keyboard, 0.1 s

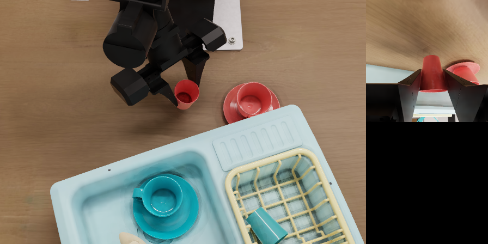R 0 726 327, 30 87 -40, 80 -1 60, 33. Camera 787, 0 93 36, 100 0 0

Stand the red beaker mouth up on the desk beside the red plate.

> s1 x33
